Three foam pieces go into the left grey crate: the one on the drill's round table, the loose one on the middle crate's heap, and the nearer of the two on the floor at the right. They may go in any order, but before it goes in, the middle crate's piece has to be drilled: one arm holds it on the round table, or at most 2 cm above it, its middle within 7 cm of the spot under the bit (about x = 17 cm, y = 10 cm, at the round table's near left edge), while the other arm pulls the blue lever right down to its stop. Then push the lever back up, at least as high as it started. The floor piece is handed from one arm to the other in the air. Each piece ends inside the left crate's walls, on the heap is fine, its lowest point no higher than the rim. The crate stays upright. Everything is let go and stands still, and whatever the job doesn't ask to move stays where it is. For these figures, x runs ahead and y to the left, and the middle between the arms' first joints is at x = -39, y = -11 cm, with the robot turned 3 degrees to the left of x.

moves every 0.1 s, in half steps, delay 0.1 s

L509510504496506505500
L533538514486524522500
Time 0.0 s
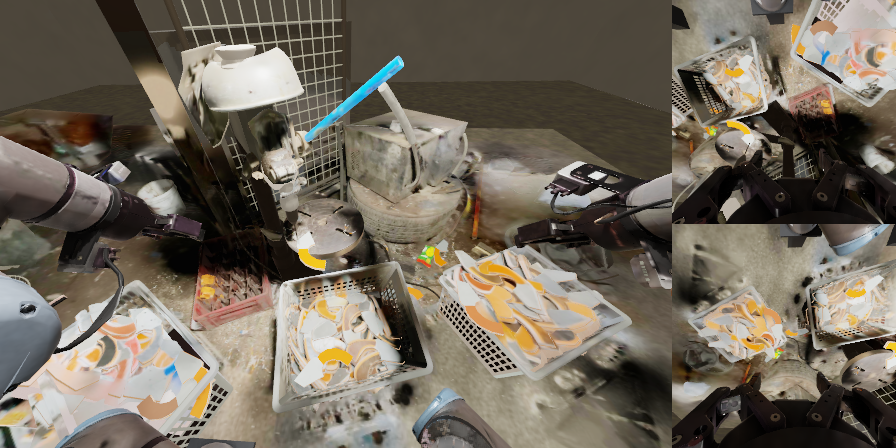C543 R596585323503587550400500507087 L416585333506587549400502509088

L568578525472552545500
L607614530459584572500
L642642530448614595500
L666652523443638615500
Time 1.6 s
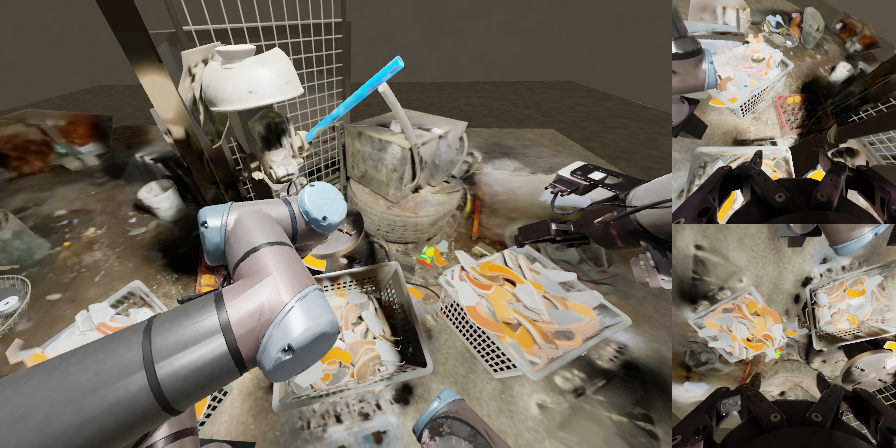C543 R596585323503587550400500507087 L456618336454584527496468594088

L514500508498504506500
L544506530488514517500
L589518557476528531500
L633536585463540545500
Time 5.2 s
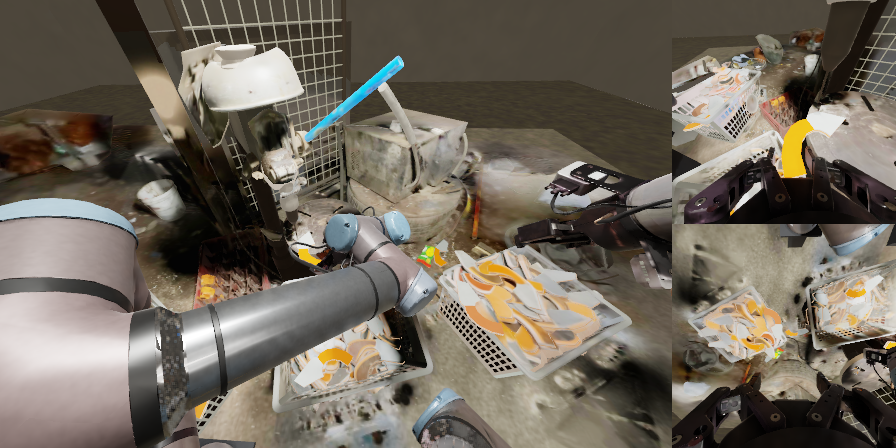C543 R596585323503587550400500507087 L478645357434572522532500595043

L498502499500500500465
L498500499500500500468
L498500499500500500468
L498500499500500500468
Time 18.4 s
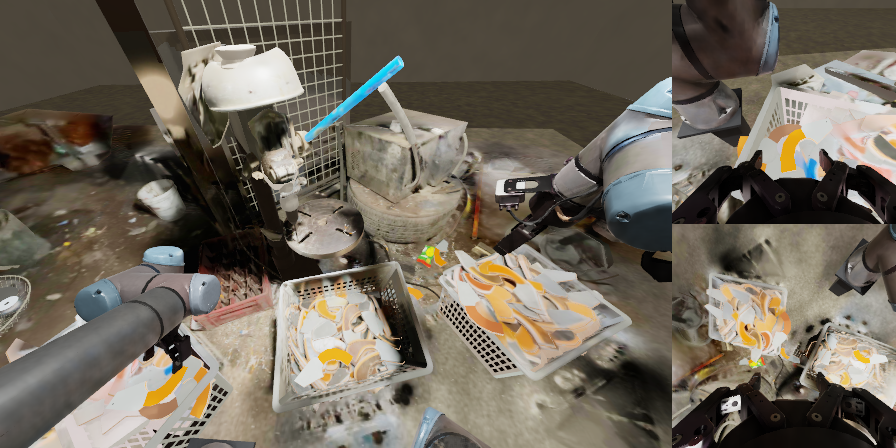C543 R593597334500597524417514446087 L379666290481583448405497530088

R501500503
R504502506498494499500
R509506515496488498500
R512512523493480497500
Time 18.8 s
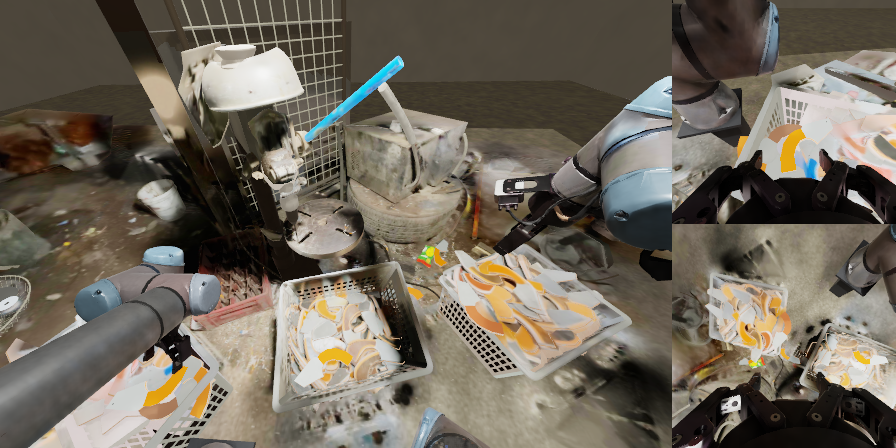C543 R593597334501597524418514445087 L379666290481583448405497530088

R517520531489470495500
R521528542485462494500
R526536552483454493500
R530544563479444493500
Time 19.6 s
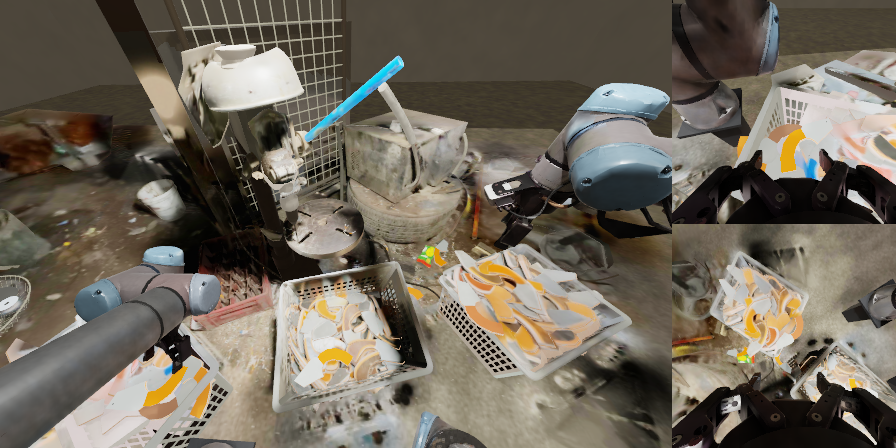C543 R599605346499599511444508418087 L379666290481583448405497530088

R532604603468410497500
R528618608466404499500
R525632611465400500500
R520644611462396503500
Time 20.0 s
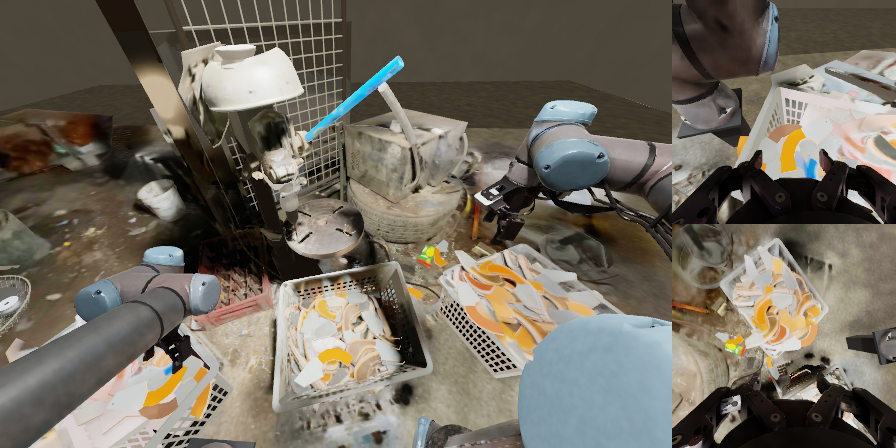C543 R603617358500600497478497402087 L379666290481583448405497530088

R514658610460392507500
R508672608459390511500
R504684604458388512500
R497696599456388516500
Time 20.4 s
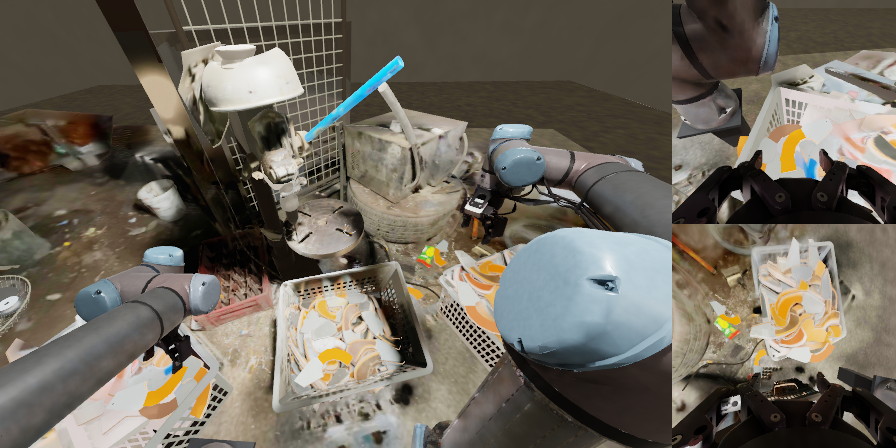C543 R605635372503598481522481404087 L379666290481583448405497530088

R491706592455388520500
R484714584454390522500
R479720576455392524500
R473722564453394528500
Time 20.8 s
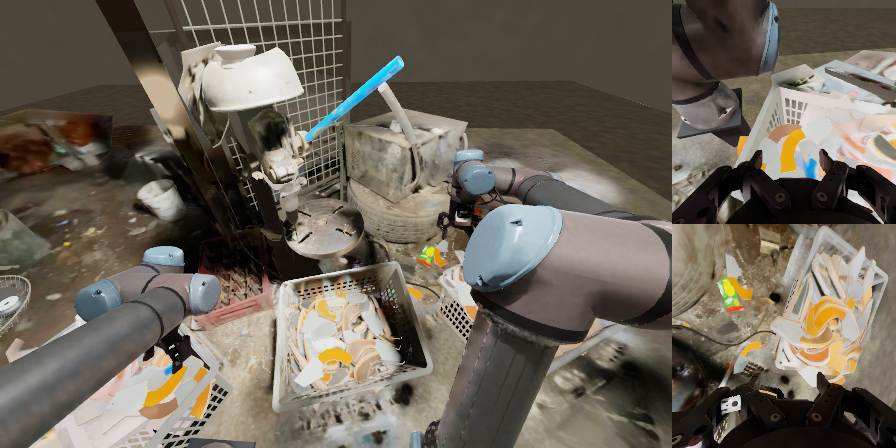C543 R605659384508594466564469430087 L379666290481583448405497530088

R469724552453396530500
R465722542453400530500
R463720530453404530500
R463714521453410530500
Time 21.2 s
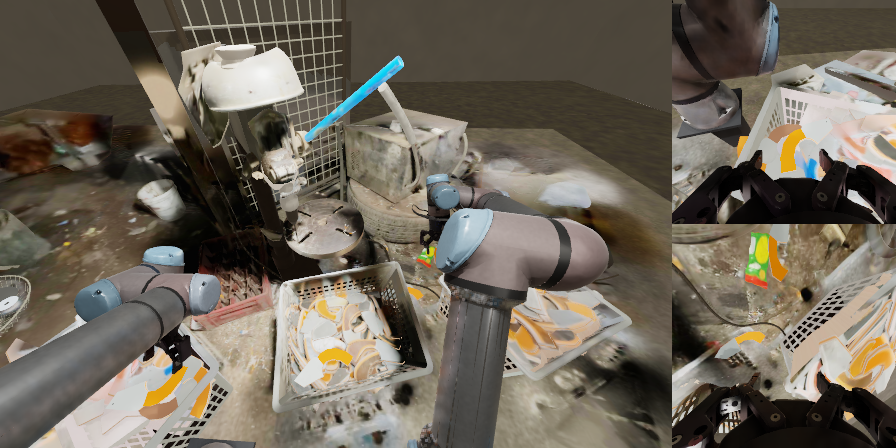C543 R601686391516587453590468471087 L379666290481583448405497530088

R463706510454416531500
R462694503455422529500
R463682495458428528500
R465666490460436527500
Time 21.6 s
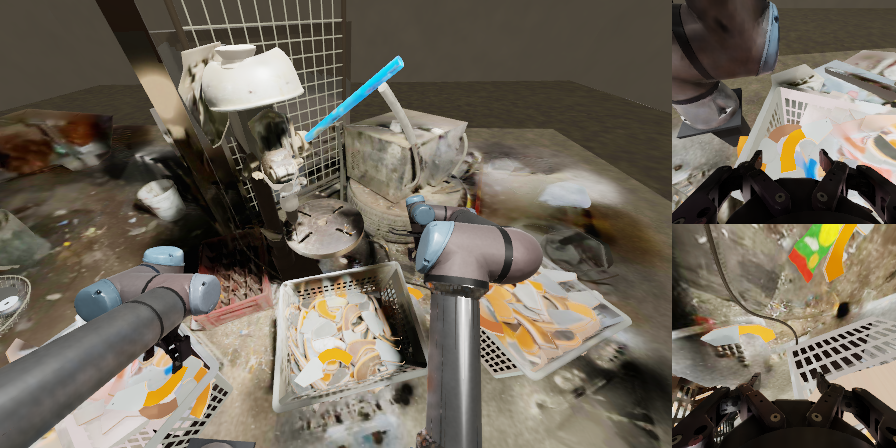C543 R596710393524580445597478511087 L379666290481583448405497530088

R469650487464444524500
R474630485469452522500
R478608484472460519500
R482586486479468515500
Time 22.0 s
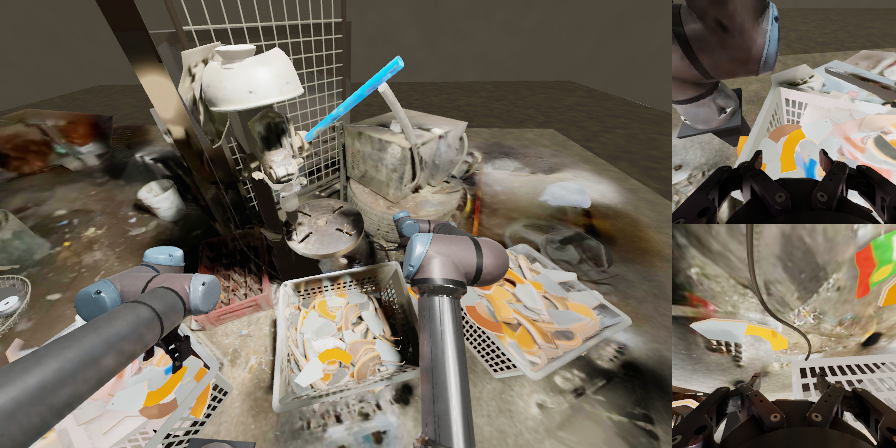C543 R592729392531574440592491537087 L379666290481583448405497530088

R488562488485478511500
R492540492491486507500
R496524494494492504500
R499512497
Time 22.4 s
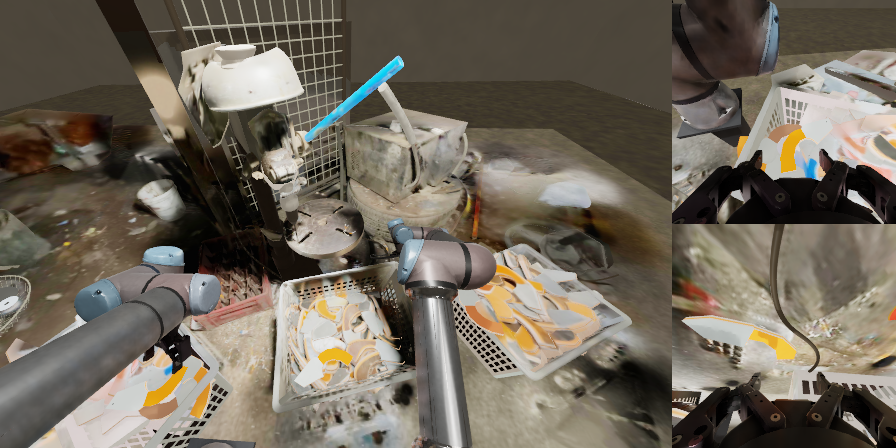C543 R591737390534571438588499547087 L379666290481583448405497530088

R499506497
hold
hold
hold
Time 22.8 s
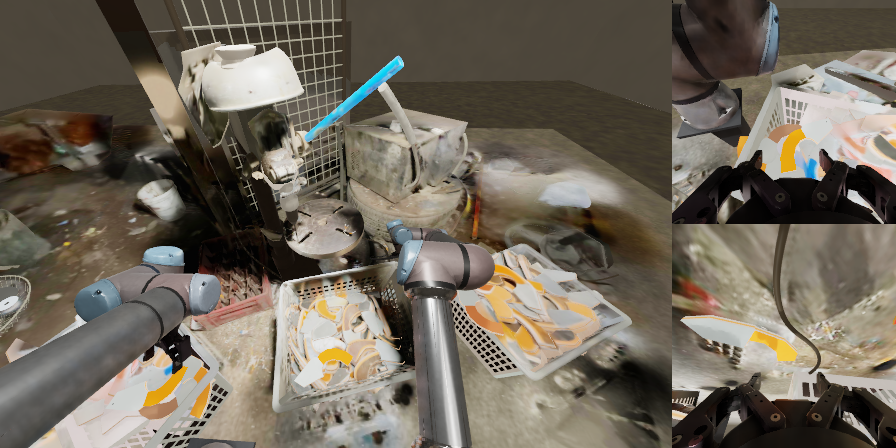C543 R590738390535571438587500549087 L379666290481583448405497530088

R503512493500502500479
R505524487500504500479
R507534483500504500479
R509530484
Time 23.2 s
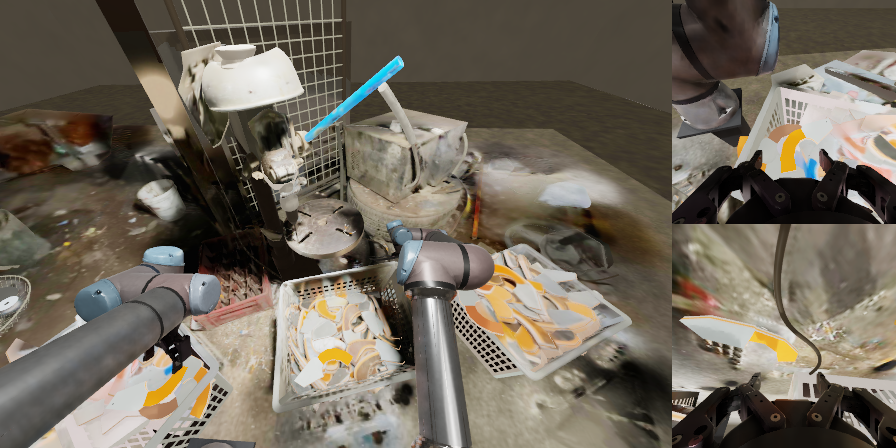C543 R590739390535570438587500548082 L379666290481583448405497530088

R509534484500504500489
R510536482
R510540481500506500500
R511542479
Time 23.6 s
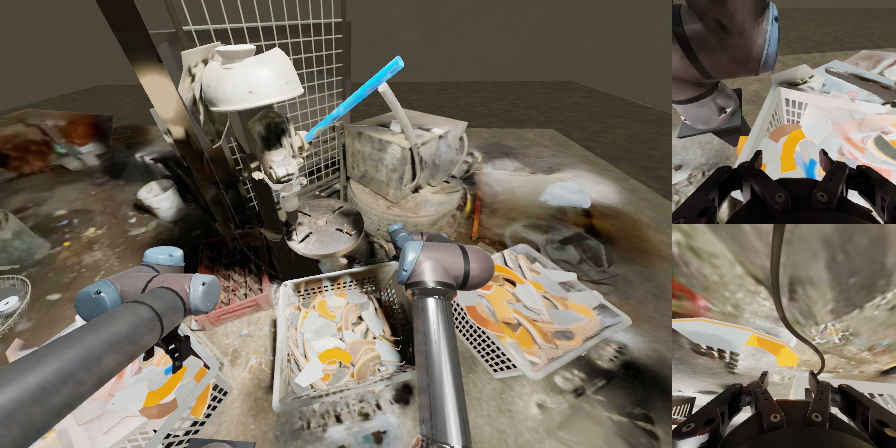C543 R591743388534570438588500547066 L379666290481583448405497530088

R510540481
R510540481500506500500
R510538482
R508536482
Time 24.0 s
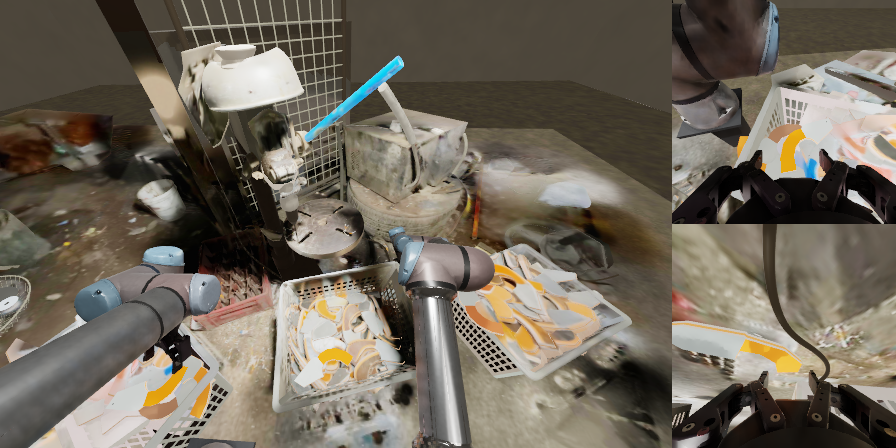C543 R592748386533570437589500546066 L379666290481583448405497530088

R507534483500504500500
R505526487499504502460
R504518491499504502460
R505512493500502500460
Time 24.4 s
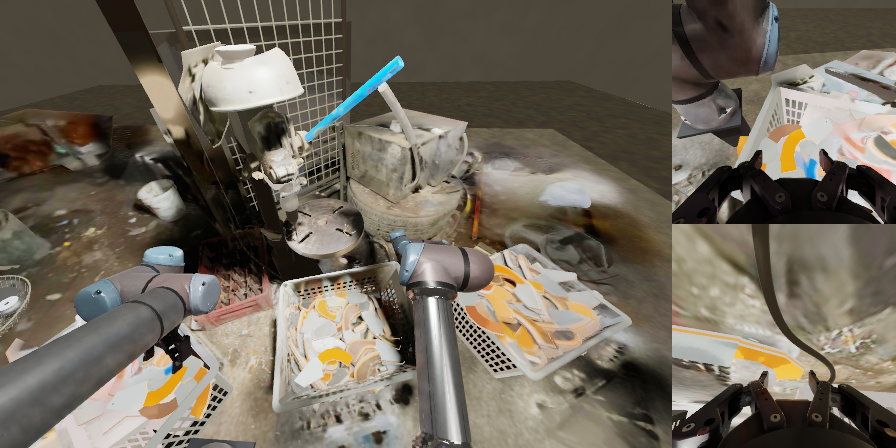C543 R593751384532570437589500545066 L379666290481583448405497530088

R504506495
R503504497500502500460
R503502497500502500460
R503502499500502500460
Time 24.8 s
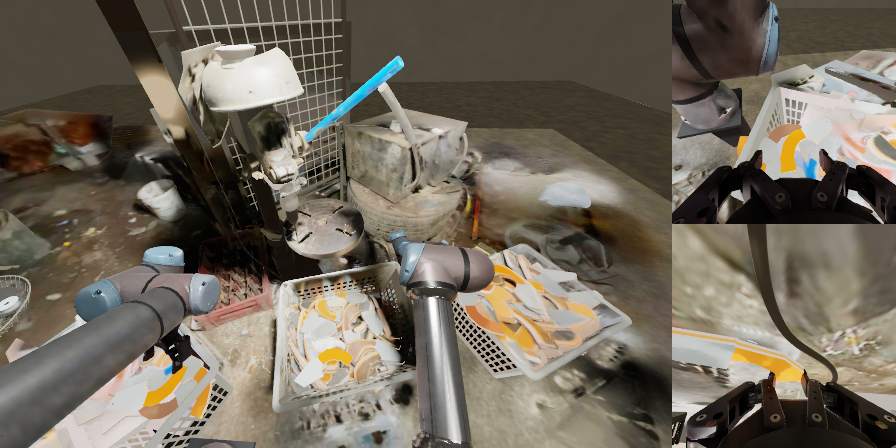C543 R593752384531570436590500544043 L379666290481583448405497530088

R503502499500502500460
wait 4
R501488498
R501476498
R501464498
R500462500
R501456503
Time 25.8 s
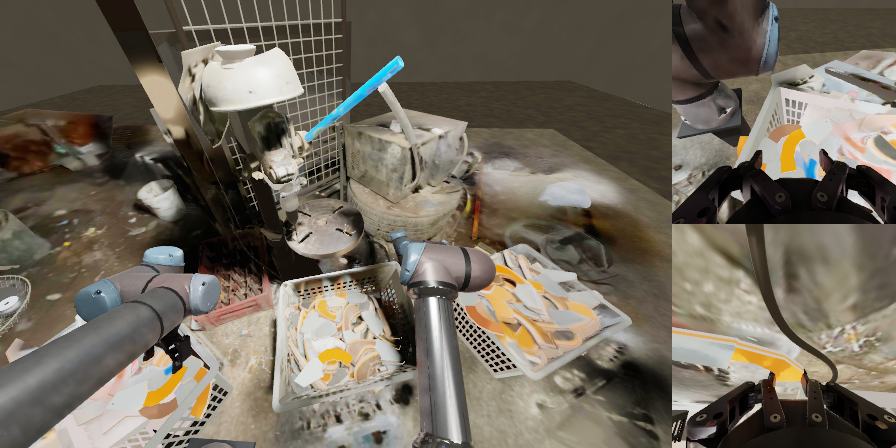C543 R593751383531570436590500543043 L379666290481583448405497530088

R501454503
R502450501
R500456500
R500466500
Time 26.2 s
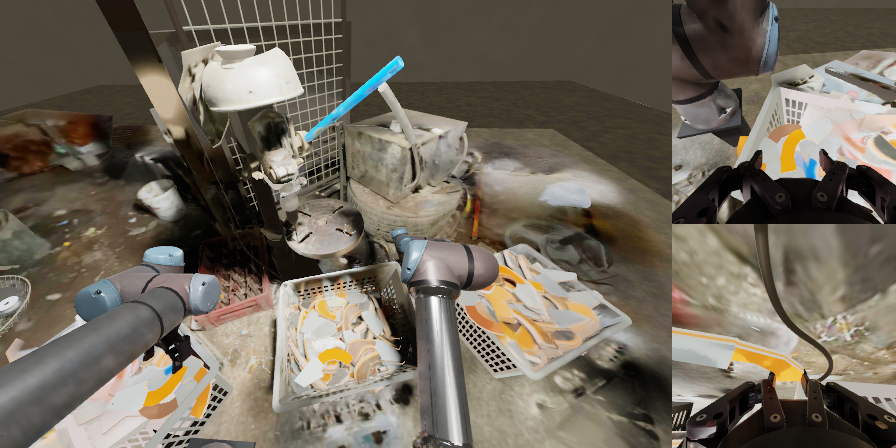C543 R593746383531570436590500543043 L379666290481583448405497530088

R500478500
R499486502
R501490503
R501492503
